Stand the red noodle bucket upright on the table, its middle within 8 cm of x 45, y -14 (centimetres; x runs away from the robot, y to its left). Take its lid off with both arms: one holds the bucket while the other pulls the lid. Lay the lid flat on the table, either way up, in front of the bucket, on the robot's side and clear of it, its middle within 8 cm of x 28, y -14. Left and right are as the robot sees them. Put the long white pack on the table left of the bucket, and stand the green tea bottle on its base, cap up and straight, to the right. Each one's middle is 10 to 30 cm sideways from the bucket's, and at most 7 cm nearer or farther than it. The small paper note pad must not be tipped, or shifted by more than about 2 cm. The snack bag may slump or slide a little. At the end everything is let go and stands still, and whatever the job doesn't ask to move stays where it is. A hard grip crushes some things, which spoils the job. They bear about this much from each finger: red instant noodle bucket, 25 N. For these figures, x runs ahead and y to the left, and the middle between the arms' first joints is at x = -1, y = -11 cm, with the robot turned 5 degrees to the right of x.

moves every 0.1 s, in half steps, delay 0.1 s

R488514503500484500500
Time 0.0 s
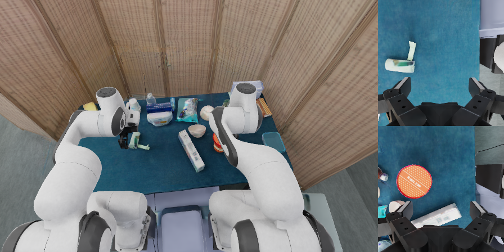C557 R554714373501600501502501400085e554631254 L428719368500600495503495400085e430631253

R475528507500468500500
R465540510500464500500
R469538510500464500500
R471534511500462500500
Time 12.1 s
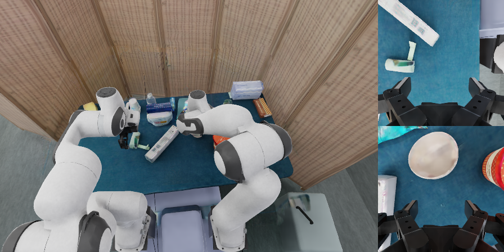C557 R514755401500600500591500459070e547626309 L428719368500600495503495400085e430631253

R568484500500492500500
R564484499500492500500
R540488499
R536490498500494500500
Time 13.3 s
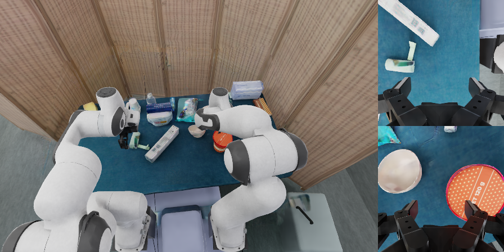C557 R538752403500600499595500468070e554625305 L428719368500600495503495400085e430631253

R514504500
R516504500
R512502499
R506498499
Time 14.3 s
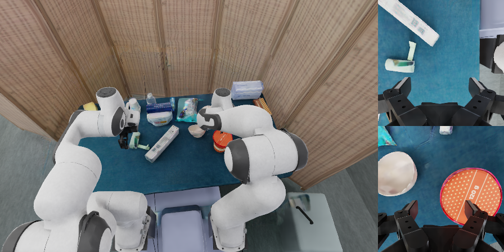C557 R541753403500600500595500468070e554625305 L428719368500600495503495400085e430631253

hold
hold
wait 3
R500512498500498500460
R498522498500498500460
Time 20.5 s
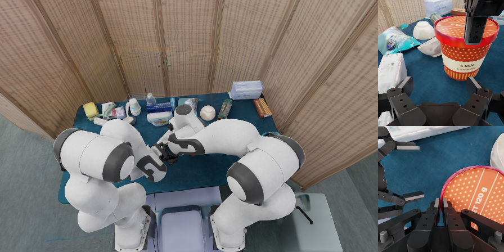C557 R496752378501600500573499568004e552623297 L484767380562544565571504429079e436626309

R479508510500488500496 L513532506507492493500
R483514506500486500496 L515526512507494493500
R477516509500486502496 L524538503505494489500
R485510506500492502496 L507530505503494494500
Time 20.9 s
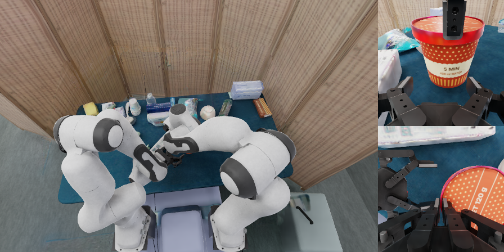C557 R491754380501600501565499576004e548624301 L488774381561536571575501434079e423635330

R494510503 L505516511e501522528
R498512500 L509512507502500498500e516514520
R496518500 L509520505
R496518500 L503520506502496498500
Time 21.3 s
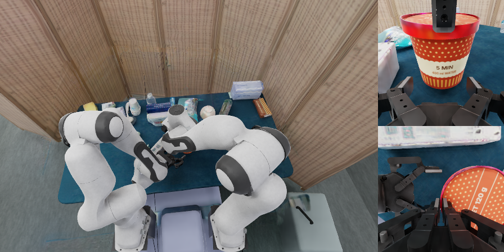C557 R490757381501600501563499577004e545625303 L490778382561533572576500435079e420642339

R496512502 L501516506
R496510502 L506512505502498498500
R496510502 L506514505
R496512502 L504514504502498498500e518516518
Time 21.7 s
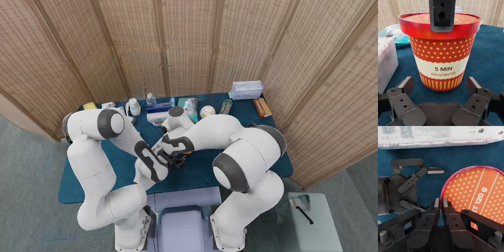C557 R489759381501600501563499577004e544625305 L490781383560532573577500437079e419646344

R496508500 L502508502e521508510
L506500501
L502498502
L498500504
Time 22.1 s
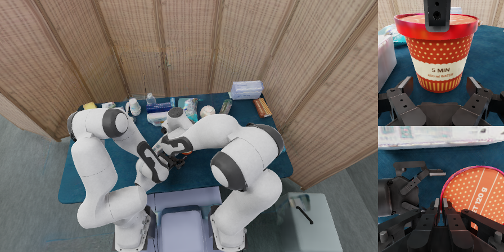C557 R489761381501600501563499578004e543626306 L491783383560531574578499437079e421648346

hold
hold
hold
hold
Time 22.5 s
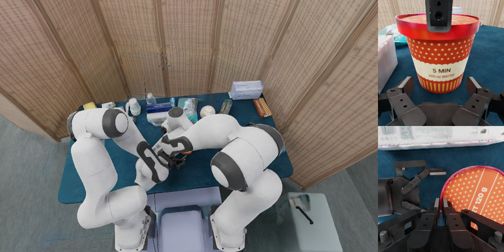C557 R488761381501600500563499578004e543626306 L491783383560531574578500437079e421648346

hold
L509500511
L518500522
L518500522
L513502514
L507502505e522496499
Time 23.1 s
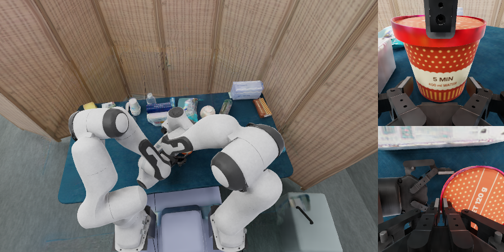C557 R489761381500600501563499578004e543626306 L493783387560531574578500437079e422648347

L507500507e524496499
R502494500496500504496 L506498505
R502490502491500505496 L502496502
R500486500487500509496 L500498502
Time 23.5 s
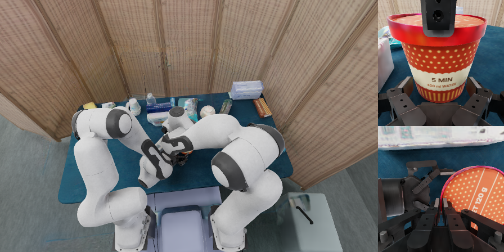C557 R489760381499600499563501578004e543626306 L494783388560532574578500437079e425648347

R498484500487500509496
R498482500487500511496 L502498504
R498480500487500511496 L502498504
R500478500485500510496 L502500504e516496498
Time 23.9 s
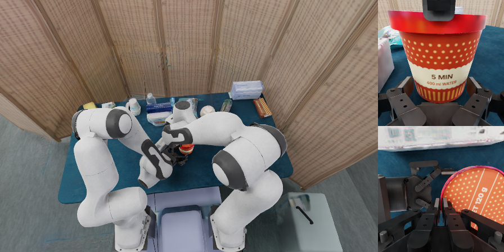C557 R490757382492599491563512577004e544625306 L494783388560531574578500437079e425648347

R504482502487500509496 L504500504e518496498
R507488509491500505496 L506498503
R507490511 L504498502
R503488508 L500500502
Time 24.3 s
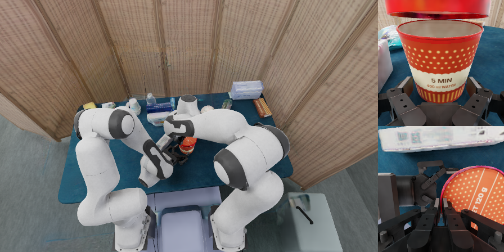C557 R491754383487598484562521576004e545625306 L495783389560531574578500437079e427648346

R506488505 L500502502
R506488503 L502502502
R504488502 L502502502
R504488502
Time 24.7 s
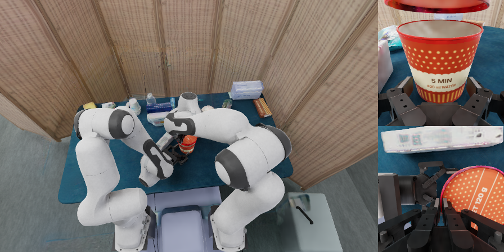C557 R491751384486598484562521576004e546625305 L495783389560531574578500437079e427648346

R504486502
R504488500 L500502500
R502494500
hold
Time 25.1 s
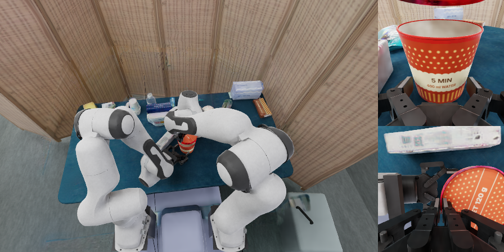C557 R491748384486598484562521576004e547625304 L495783389560531574578500437079e427648346

R502504500
R502504500
hold
hold
hold
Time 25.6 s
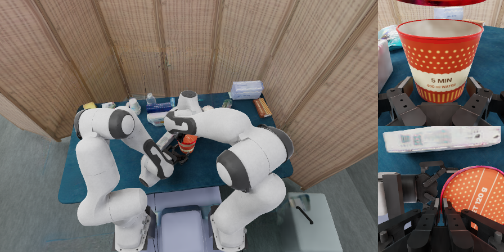C557 R491749384487598484562521576004e547625304 L495783389560531574578500437079e427647345

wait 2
R502500484502508496496 L489484489500504502506
R502498468505514494496 L479470475498506504506
R501498460507516495496 L463450468497508506500
R502498464504514496496 L459442469497510506500
R505500474504512496496 L461446473497510506500
